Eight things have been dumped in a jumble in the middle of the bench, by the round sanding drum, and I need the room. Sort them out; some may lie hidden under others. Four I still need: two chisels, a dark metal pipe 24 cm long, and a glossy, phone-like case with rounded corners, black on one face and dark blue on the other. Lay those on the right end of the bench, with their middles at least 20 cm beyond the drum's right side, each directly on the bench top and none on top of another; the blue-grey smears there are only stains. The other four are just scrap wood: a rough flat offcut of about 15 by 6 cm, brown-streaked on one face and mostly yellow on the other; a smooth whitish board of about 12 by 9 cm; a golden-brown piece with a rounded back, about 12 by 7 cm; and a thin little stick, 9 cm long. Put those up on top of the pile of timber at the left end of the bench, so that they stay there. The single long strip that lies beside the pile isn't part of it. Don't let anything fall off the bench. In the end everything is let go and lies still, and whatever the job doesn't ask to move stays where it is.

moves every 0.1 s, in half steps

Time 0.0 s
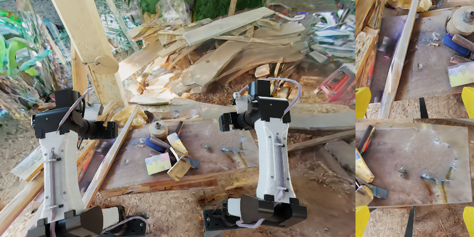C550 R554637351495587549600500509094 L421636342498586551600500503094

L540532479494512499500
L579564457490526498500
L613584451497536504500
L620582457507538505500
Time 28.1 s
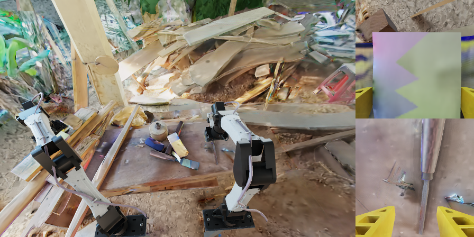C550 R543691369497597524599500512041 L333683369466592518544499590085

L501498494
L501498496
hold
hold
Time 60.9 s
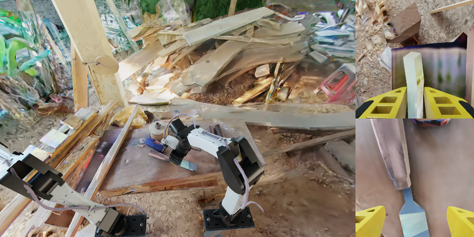C550 R494700350476596511547502588061 L314685327468594513540501592016

R475478512505494507500 L497500504
R476480510505494507500 L497500504
R478480510503496507500
R481484505503496507500
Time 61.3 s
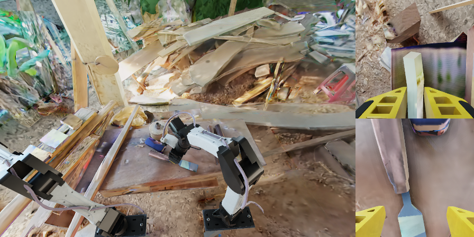C550 R493698351473596512545501589061 L314685327467594514540501592016

R488492500
R492498497
hold
hold
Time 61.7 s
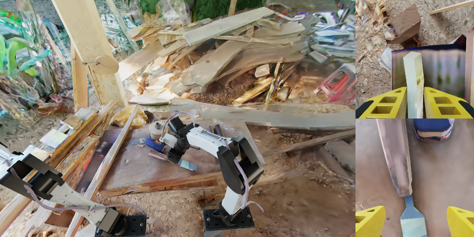C550 R491697351472595512544502590061 L313685327467593514540501592016

hold
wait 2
R457500500502482500500
R414502501504464503500
R427504497504468503500
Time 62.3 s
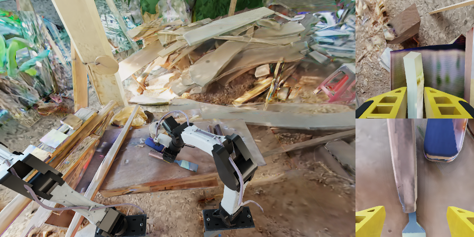C550 R483697352470595510534501594061 L313685327467593514540501592016

R469506494500482500500
R498504498500494500500
R504502503
R504504501
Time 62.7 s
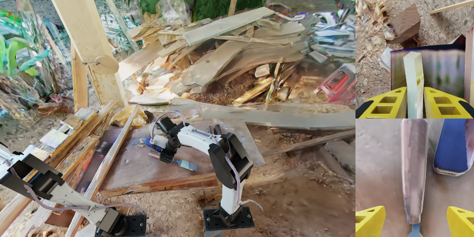C550 R480697351468594509529500596061 L313685327467593514540501592016

R504504501
R504504501
R504504501
R504504501
R504504499
R502502498
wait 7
R499520492496500497500 L505508497
R497538485493500495500 L507516495498500498490
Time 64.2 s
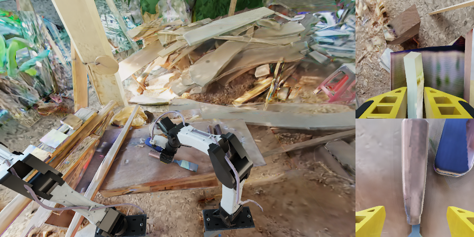C550 R480698351468594509528500596061 L313685327466593514540501592016

R501558484491504492500 L507516497
R507570483491510492500 L507514497500500498490
R504566487493508495500 L505510497500500498517
R502556490497506495500 L505508497500500498517
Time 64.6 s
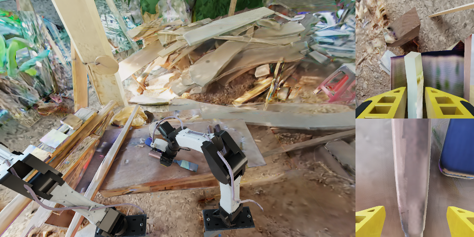C550 R480706351470595507531503595061 L312685328465593515540501592018

R497540495500504498500 L494472501501500504514
R497530495502502498500 L480438507506500511500
R497518495502502498500 L514404492504500509500
R497514493502502498500 L560392472502500502500
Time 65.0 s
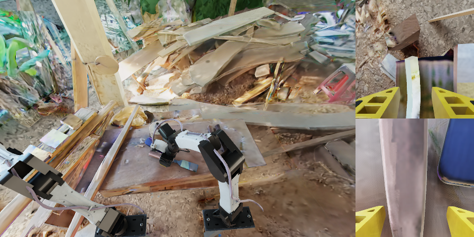C550 R478710353468594509532501595061 L310678328462591516540501592032

R499512492 L604416452497500493500
R504512491 L620422443499500496500
R504512489 L591448458
R504510489 L551476477
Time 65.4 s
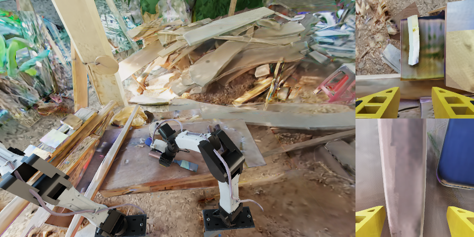C550 R478710353467594510532501595061 L326667321466593514540501592032

R504510489 L523500488
R504510489 L518508491
R503508492 L516502491
R502504498 L511494494
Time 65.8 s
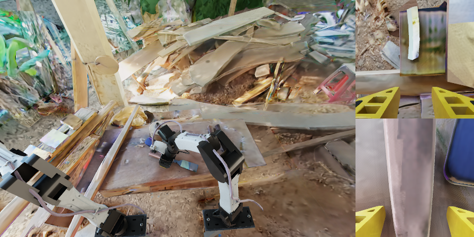C550 R478711352468594509532501595061 L328669321468594513540501592032

L507488495
L505486497
L502490498
hold
